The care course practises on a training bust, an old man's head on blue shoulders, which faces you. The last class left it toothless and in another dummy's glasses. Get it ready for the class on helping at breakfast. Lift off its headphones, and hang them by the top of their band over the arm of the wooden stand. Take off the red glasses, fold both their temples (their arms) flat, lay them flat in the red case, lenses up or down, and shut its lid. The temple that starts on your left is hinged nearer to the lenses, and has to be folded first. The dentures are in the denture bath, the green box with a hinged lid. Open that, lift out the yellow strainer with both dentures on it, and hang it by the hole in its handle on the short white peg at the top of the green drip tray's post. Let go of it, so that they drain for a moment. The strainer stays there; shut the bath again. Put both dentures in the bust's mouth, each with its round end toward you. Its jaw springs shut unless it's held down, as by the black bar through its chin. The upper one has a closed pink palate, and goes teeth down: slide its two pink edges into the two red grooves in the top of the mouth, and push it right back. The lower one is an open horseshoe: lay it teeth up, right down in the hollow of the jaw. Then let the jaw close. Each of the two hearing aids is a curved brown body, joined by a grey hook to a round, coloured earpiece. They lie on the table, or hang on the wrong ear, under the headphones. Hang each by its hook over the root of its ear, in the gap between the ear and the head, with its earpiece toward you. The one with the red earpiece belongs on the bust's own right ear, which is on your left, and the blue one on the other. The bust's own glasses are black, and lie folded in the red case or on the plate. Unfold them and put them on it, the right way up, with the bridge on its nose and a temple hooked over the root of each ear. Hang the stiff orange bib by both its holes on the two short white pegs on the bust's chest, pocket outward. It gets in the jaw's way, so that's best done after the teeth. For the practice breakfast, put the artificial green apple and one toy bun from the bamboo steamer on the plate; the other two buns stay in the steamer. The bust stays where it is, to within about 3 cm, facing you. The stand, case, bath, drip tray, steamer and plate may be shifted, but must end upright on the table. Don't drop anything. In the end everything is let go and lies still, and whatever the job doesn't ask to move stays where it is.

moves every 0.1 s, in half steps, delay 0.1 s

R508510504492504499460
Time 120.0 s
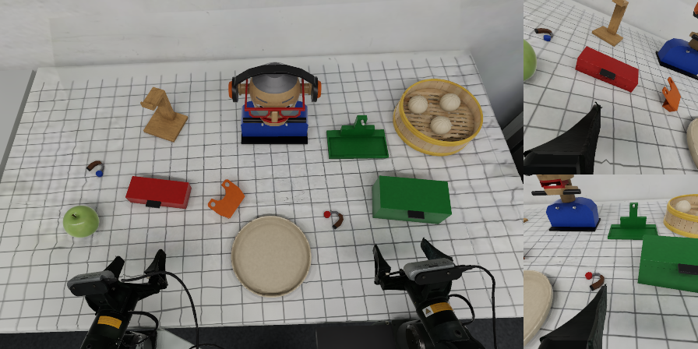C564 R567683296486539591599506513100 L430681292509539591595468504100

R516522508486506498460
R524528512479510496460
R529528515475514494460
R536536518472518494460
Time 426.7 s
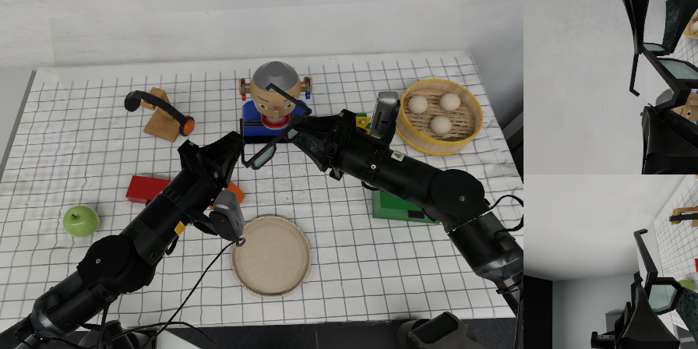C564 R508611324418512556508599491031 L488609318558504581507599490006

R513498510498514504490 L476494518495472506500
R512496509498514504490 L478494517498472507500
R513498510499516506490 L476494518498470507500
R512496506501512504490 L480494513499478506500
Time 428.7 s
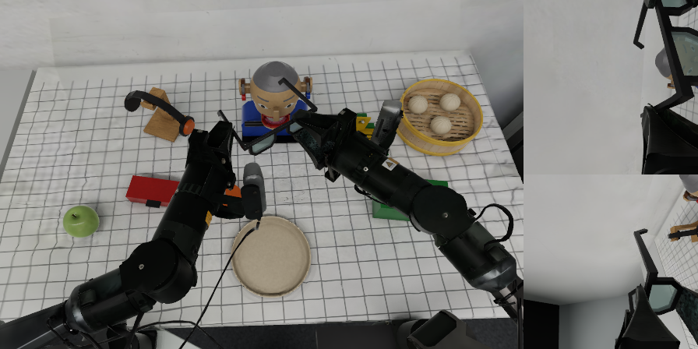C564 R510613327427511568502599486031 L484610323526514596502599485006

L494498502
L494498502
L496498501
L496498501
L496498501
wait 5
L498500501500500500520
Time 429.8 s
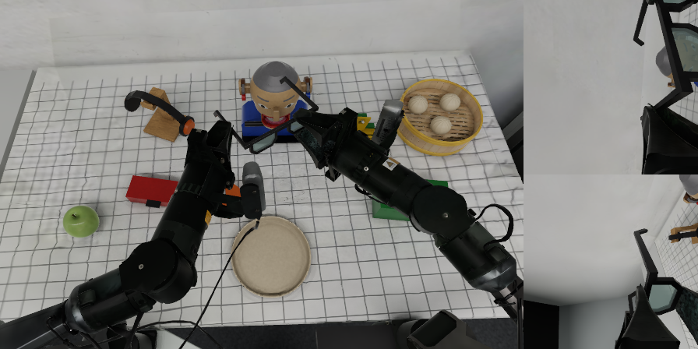C564 R510613328428510568502599487031 L483610323525514596502599485006

L498500501500500500520
R496500495 L508502497500504500510
R491498492 L524508495498510501500
R491498492498494501490 L526510495498510501500
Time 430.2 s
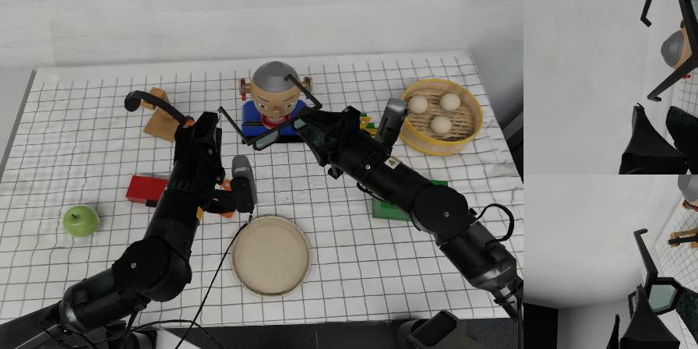C564 R512613329429510570502599487031 L479608324520513597504599486026

R491498492 L524510495500510503500
R491500492 L519510495498506501500
R494498495 L513510497
R496498495 L509510498
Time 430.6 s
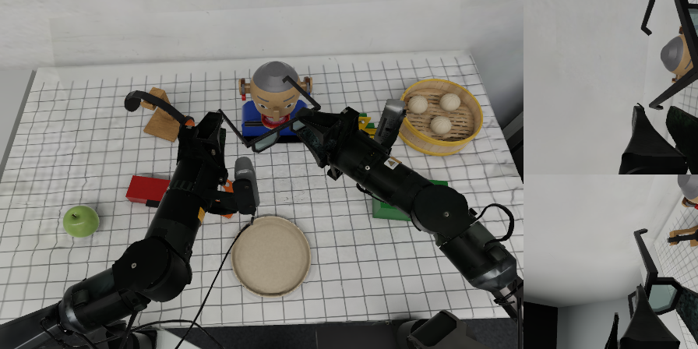C564 R511613328429511569502599487031 L481608324523513596503599486026

R498498497 L507508500
L507508500
L504504499
hold
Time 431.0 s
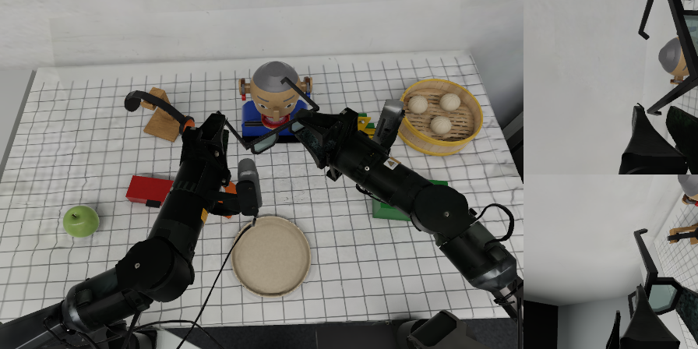C564 R511613328428511568502599487031 L482609324524513596502599486026

hold
hold
R499526506500512497490 L496498488
R501556512502524496490 L492498476
R506574518504534495490 L476496465
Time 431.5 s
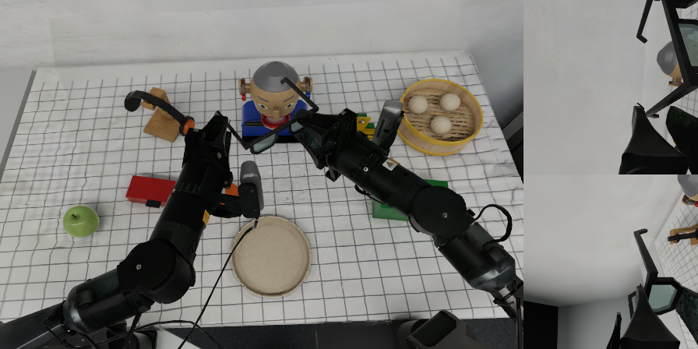C564 R511613328428511569502599487031 L483609323525514596502599485026

R513580523505540494490 L457490460
R514584525510538497490 L460480470
R514588527516534501490 L466476486505496496500
R505584524515534503490 L478488497
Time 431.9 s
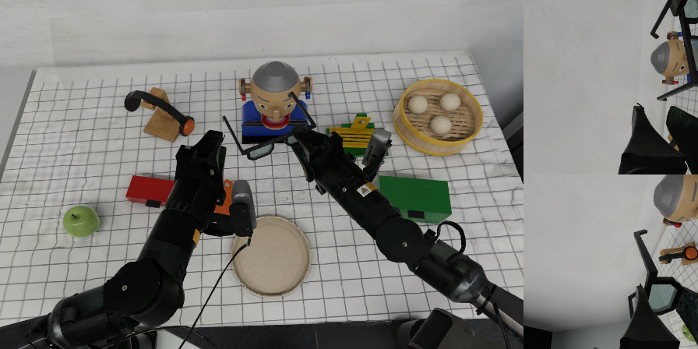C564 R511627329444510582502599489031 L480609317526515595503599484026

R503582520515534503490 L484492499
R504562515513528500490 L486492501
R508560514511528501490 L484490502
R508560514510528503490 L487492503
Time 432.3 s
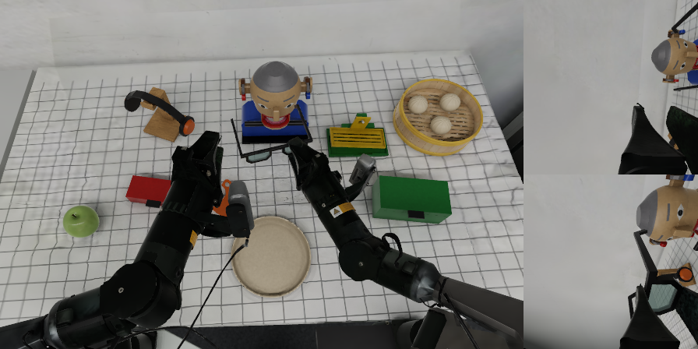C564 R511640332457504590500600495031 L480609317526514596503599484026

R510560513508528501490 L491494502
R509552508507524500490 L496498501
R508536514506518501490
R507526520506512501490
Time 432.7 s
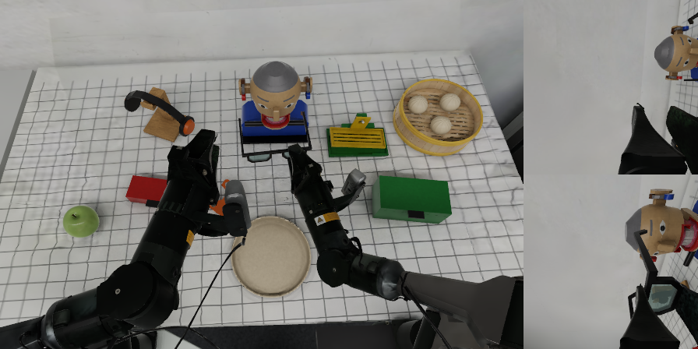C564 R511648334470501595500600499031 L478608317525513596502599486026

R505518519506508501490
R505512519506506501490
R502504519506504501490
R500502520507504502490
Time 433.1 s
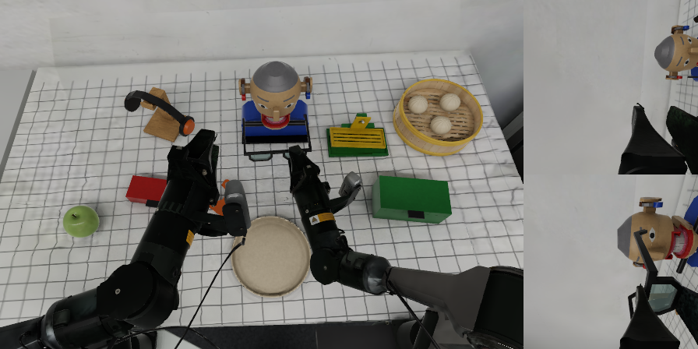C564 R512653336474502597500600498031 L478608317524513596502599486026

R500502520508504501490
R501502517507504500490
R501496512507502500490
R500494507506502501490
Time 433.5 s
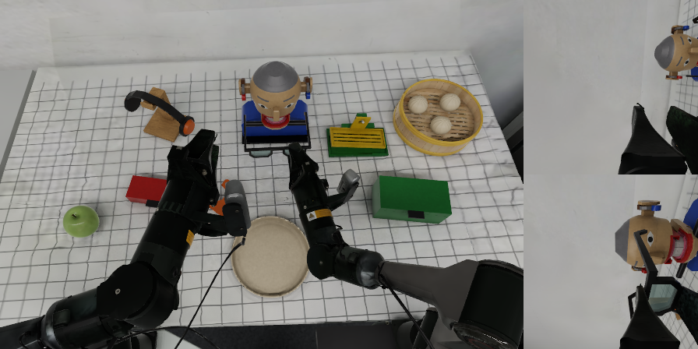C564 R512654339476501597500600499031 L478608317524513596502599486026

R501494504506502501490
R500494503506500501490
R500494503
R500494503
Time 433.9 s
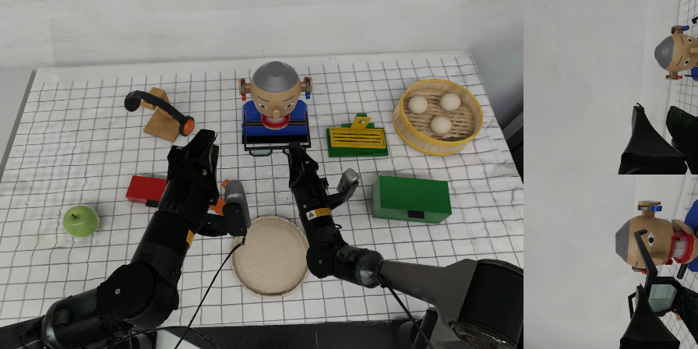C564 R512654339476501597500600499031 L478608317524513596502599486026

R501496502
hold
hold
hold
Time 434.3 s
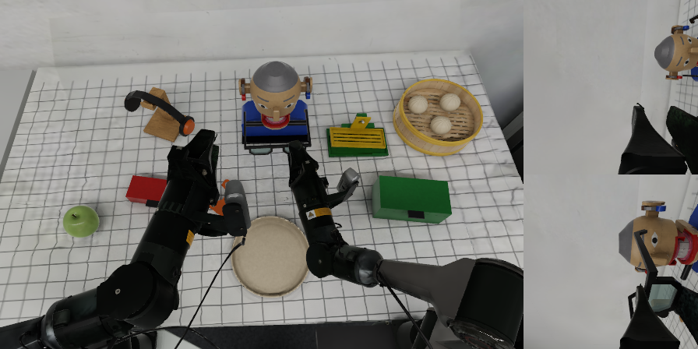C564 R512653340476499597499600501031 L478608317524513596502599486026

hold
hold
R501506522
R501508544499502498490
R499508561
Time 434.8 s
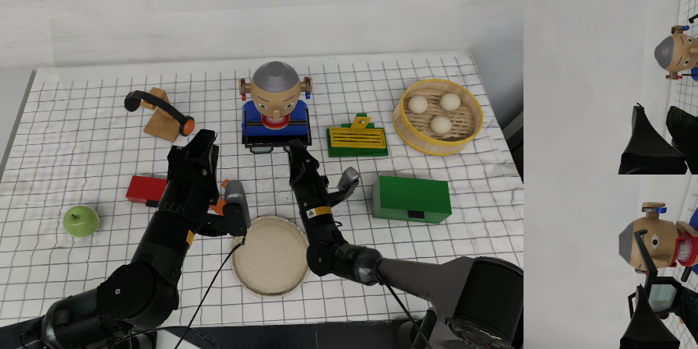C564 R513654342477498597500600502031 L478608317524513596502599486026

R494508565
R493510560
R492510559497498500490
R491508554
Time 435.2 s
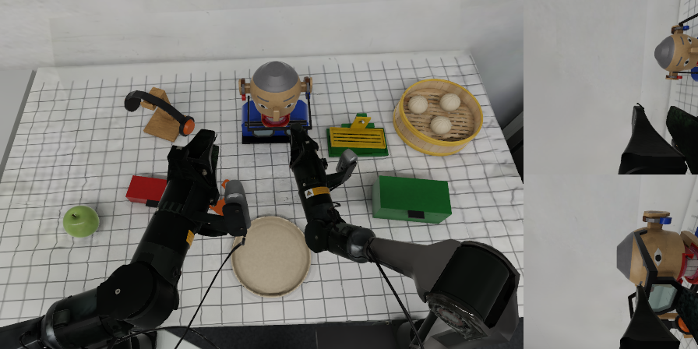C564 R513655352478498598500600502031 L478608317524513596502599486026

R493506550
R494502535
R495502529
R494502528
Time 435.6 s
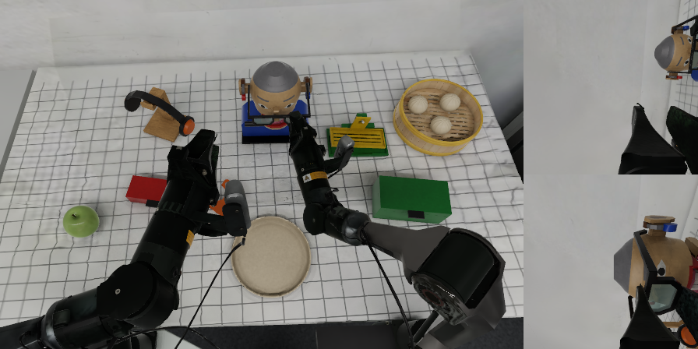C564 R513656360479499598500600502031 L478608317524513596502599486026

R494502528
R495500519
R494500515
R495500516
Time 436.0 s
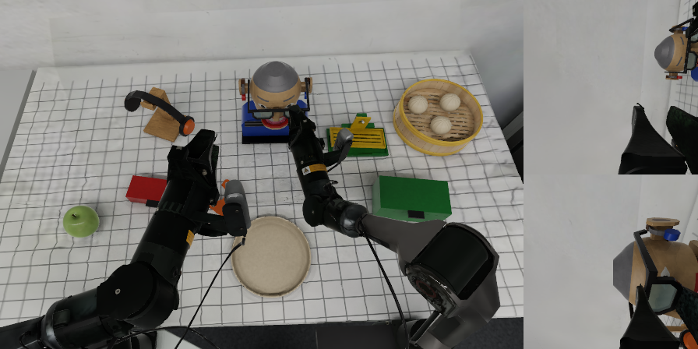C564 R513657364478499598500600502031 L478608317524513596502599486026

R493500518
R495502519
R495502519
R495502514
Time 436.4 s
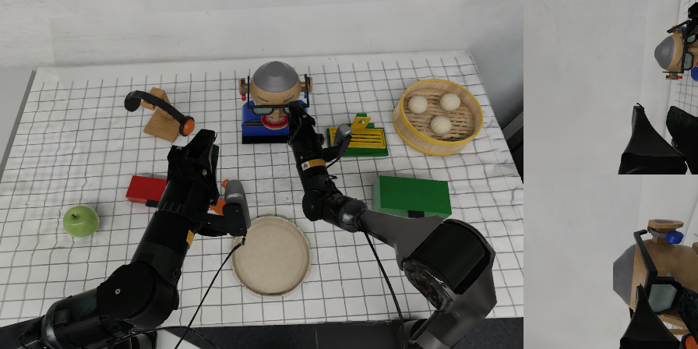C564 R513657367478499598500600501031 L478608317524513596502599486026

R495500506
R494498502
R494498502
R496498501
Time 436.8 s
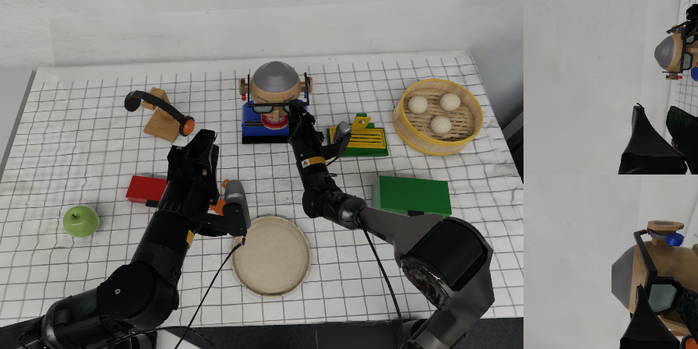C564 R513657368478499598500600501031 L478608317524513596502599486026

hold
hold
hold
hold
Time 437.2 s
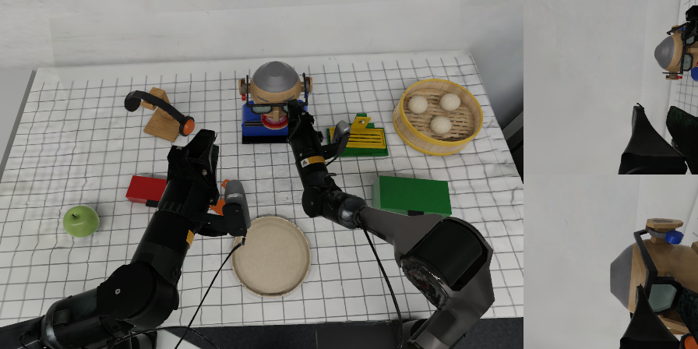C564 R512657368478500597500600500031 L478608317524513596502599486026

hold
R500504500
R498510501
R498512501
R501516502
R503516500
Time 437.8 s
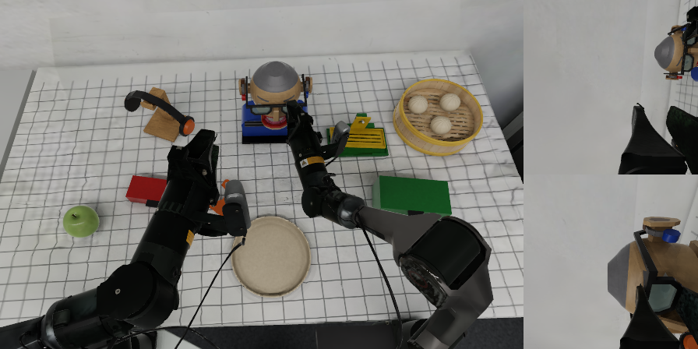C564 R512658368477501597500600499031 L478608317524513596502599486026

R503516500
R504512499
R504510499
R506508498
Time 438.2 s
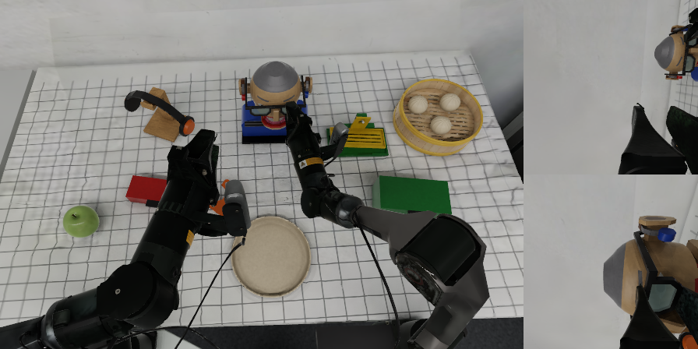C564 R512660368477500597499600500031 L478608317524513596502599486026

R506506498
R506508498
R506508498
R503508498
R502506499
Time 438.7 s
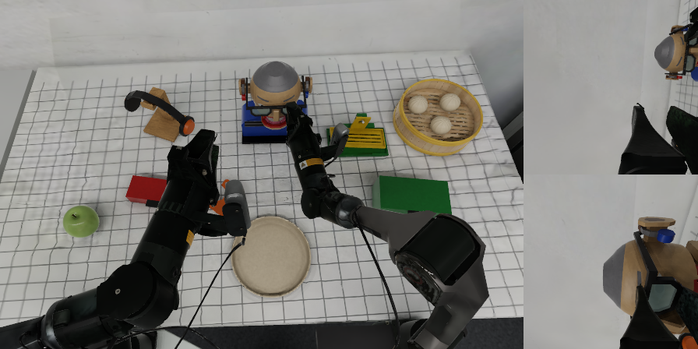C564 R512660368477500597500600500031 L478608317524513596502599486026

hold
hold
hold
hold
R500500500501502502514
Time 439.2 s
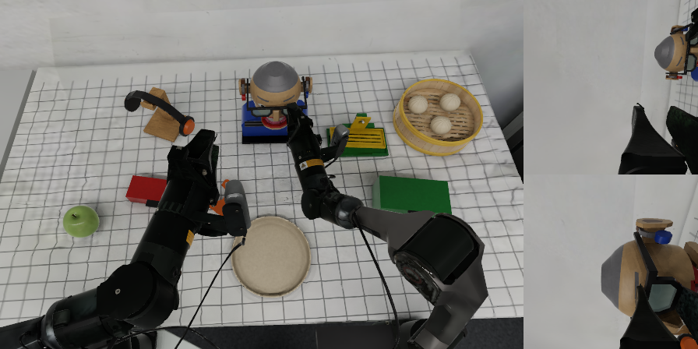C564 R512661368478500597500600500031 L478608317524513596502599486026

R500500500501502502513
R499500498500500500508
hold
hold
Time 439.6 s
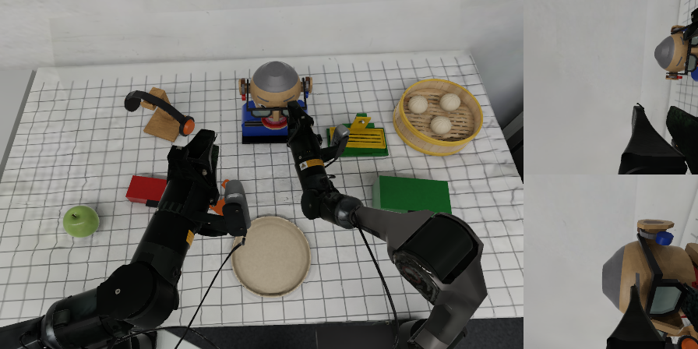C564 R513660368478499598500600501043 L478608317524513596502599486026

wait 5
R505502481
R508502461
R510500437500500500540
R510492421501498502540
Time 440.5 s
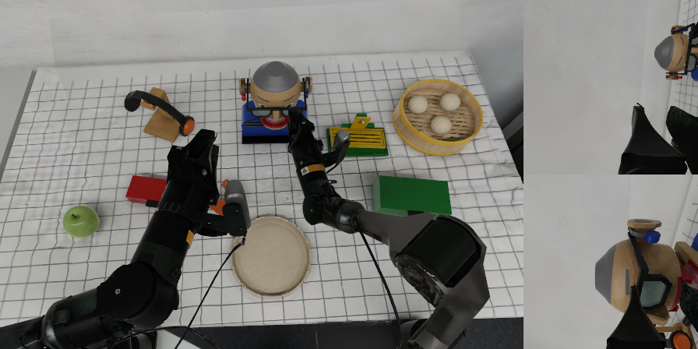C564 R513663364478502597501600498050 L478608317524513596502599486026

R511486441504500502540
R479492473500492490523
R446500496495482481510
R453500501497484482500
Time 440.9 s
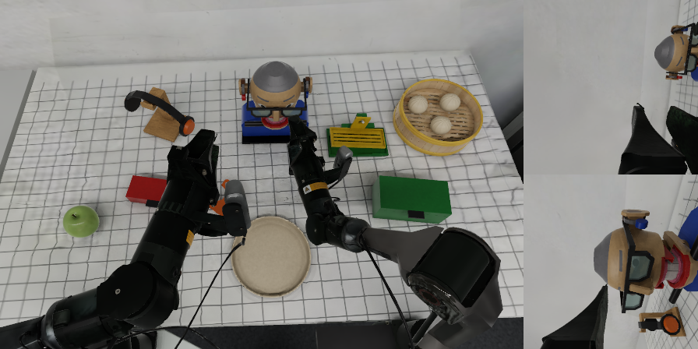C564 R512664356475505597504600496098 L478608317524513596502599486026

R440504503494478479500
R425510504495474474500
R411516503494468466500
R408522498494466462500
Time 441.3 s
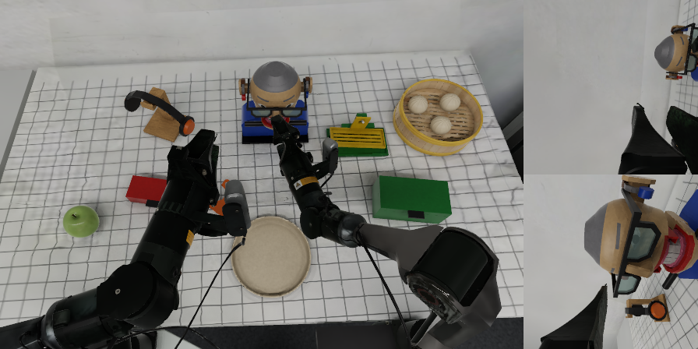C564 R503666356465513593516598493099 L478608317524513596502599486026

R412524494494464462500
R416522492496464462500
R423522488496464462500
R426522486499464463500
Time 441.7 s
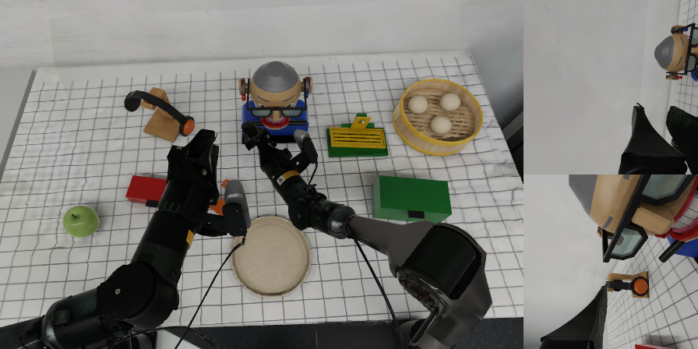C564 R490670355452526584536593492099 L478608317524513596502599486026

R431522485501464462500
R434520483502464463500
R440520481504464462500
R444520480504464462500
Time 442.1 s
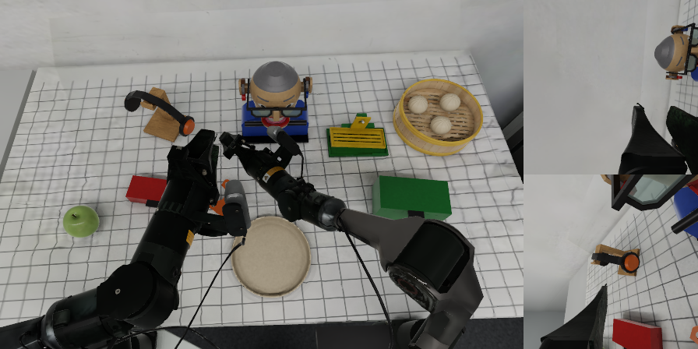C564 R480674353443538573554584499099 L478608317524513596502599486026

R449520479504464462500
R453520478505464464500
R459518476505464464500
R463518478506464465500
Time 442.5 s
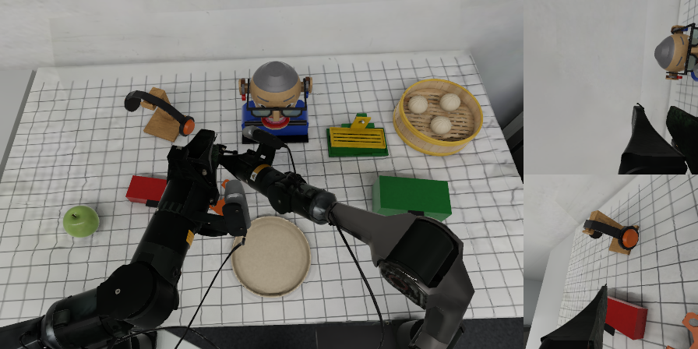C564 R473678350439548563567574509099 L478608317524513596502599486026

R467518477508464464500
R472518476508462464500
R477518477508462464500
R480516477508464464500
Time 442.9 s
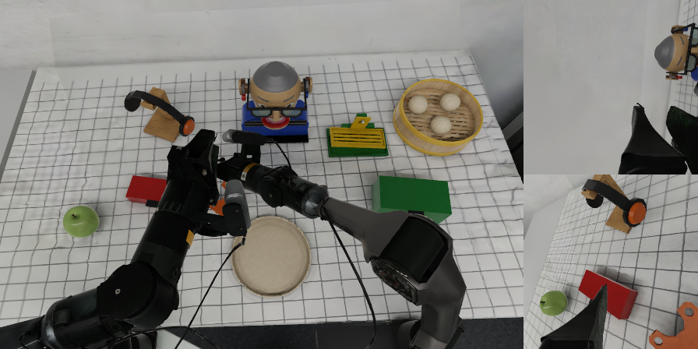C564 R467682345438561549577557527099 L478608317524513596502599486026

R486516478506466465500
R489516479506464465500
R494514479508464464500
R497514480508464464500
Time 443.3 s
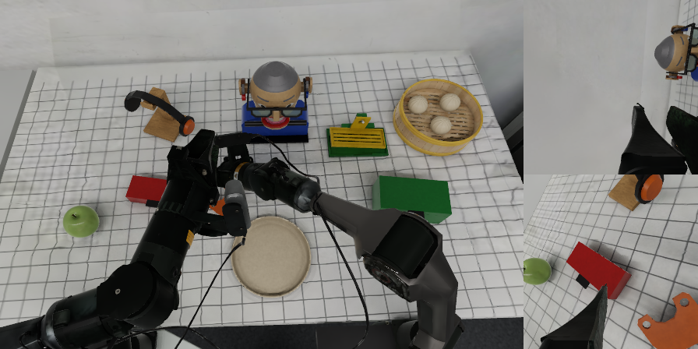C564 R465685341442572538580542543099 L478608317524513596502599486026

R503514480508464464500
R507514482508462464500
R512512483506464465500
R515510483506464465500
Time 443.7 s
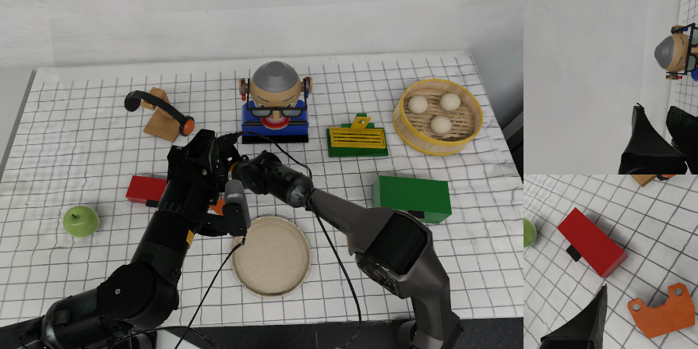C564 R465687338448580530577528558099 L478608317524513596502599486026

R519508485506464465500
R522508486506464465500
R527506486505464464500
R529504488505464464500
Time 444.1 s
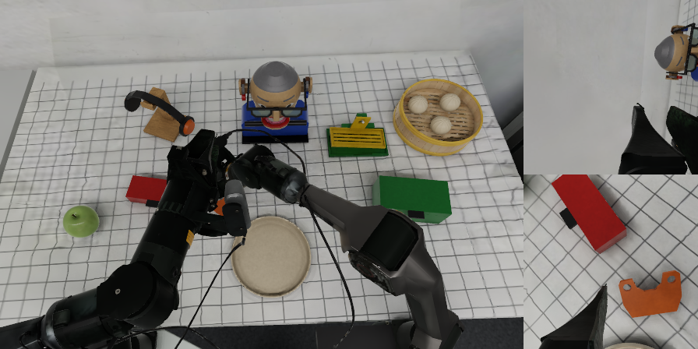C564 R469689334461589521566512574099 L478608317524513596502599486026

R521502494503476475500
R512508499503486485500
R504514505501494492500
R498516507502494493500
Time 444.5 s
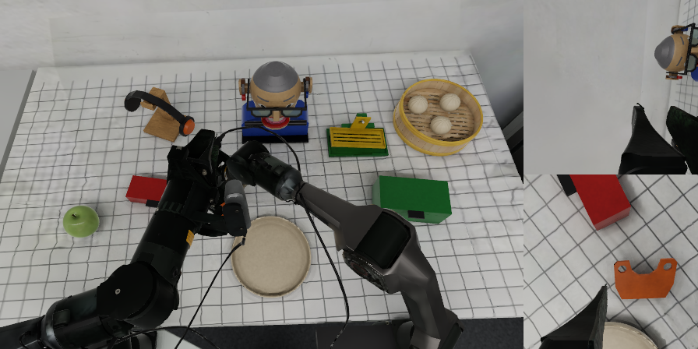C564 R472690333470594517557504582099 L478608317524513596502599486026

R498516507504494495500
R498514507504496495500
R496512508503496498500
R496512508
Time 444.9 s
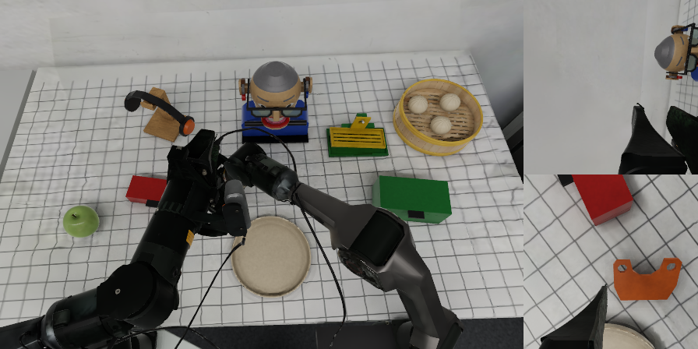C564 R472694333472595516555502583099 L478608317524513596502599486026

R496504508
R496498508
R496498508
R496498508
R496498508
R495498506
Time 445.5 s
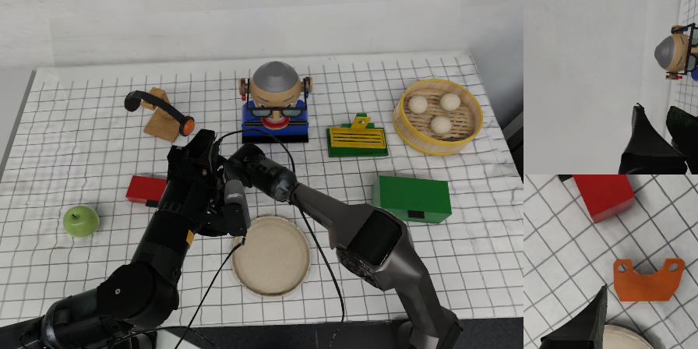C564 R472695333473595515554502584099 L478608317524513596502599486026

R496498505
R498498504
R498496504
R498496501
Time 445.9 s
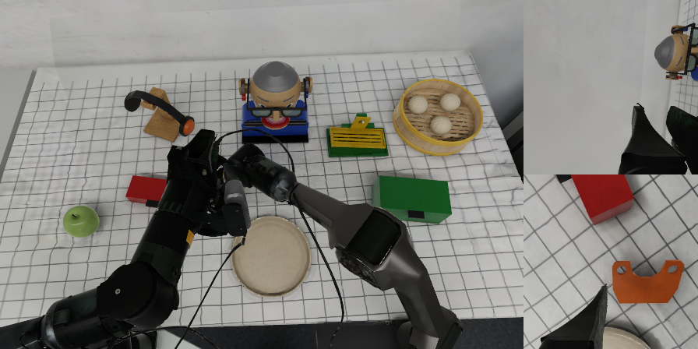C564 R471695333472595516554501584099 L478608317524513596502599486026

hold
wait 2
R494518502502498499500
R491534505
R488544504
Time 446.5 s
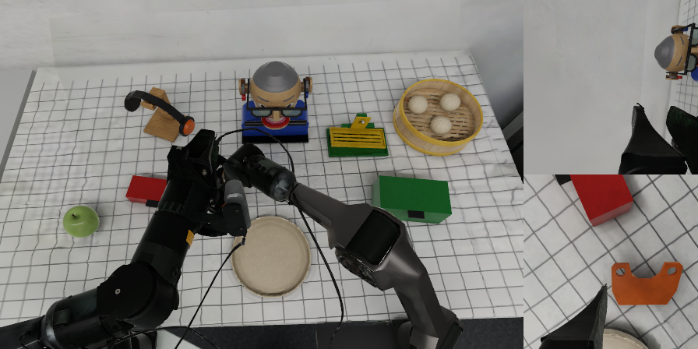C564 R471695334472595517554501584099 L478608317524513596502599486026

R491534502
R494528499
R496526501
R496526501
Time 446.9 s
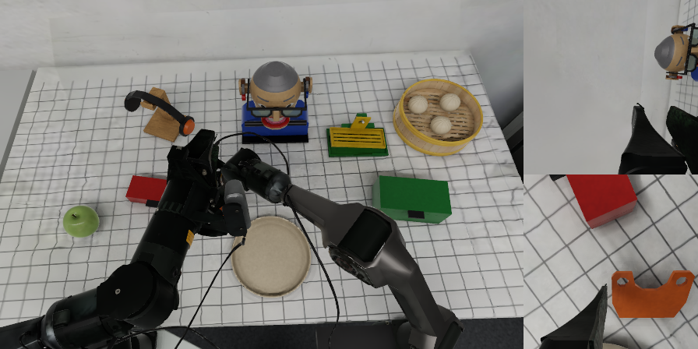C564 R469700335472594517553500585099 L478608317524513596502599486026

R497524500
R497520500
R496518501
R496520501
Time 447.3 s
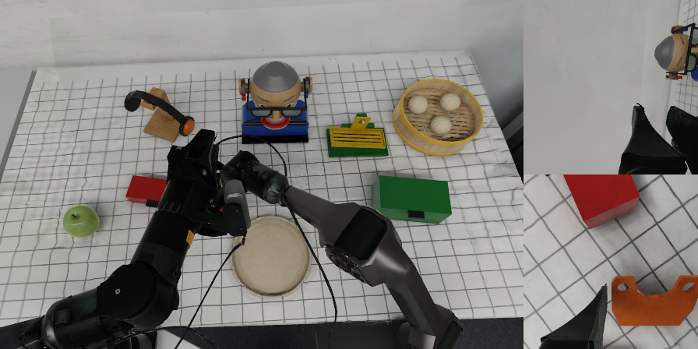C564 R469704335472595517553500585099 L478608317524513596502599486026

R496520501
R496512501
R497504500
hold
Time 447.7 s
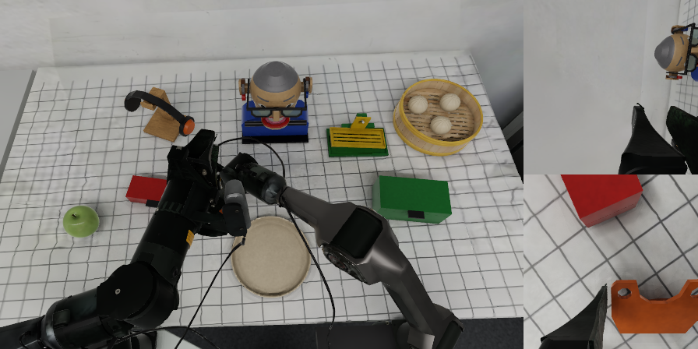C564 R468707335473595517553500585099 L478608317524513596502599486026

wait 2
R499500498501500502495
R499500498501500502495
R499500498500500500490
R502502496499500498490
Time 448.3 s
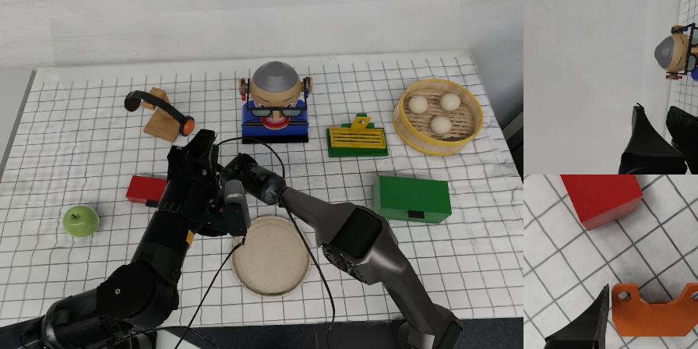C564 R468707336472594518553500585093 L478608317524513596502599486026

R505502496499500498490
R503502498499500498490
R503502498499500498495
R503502498499500498495
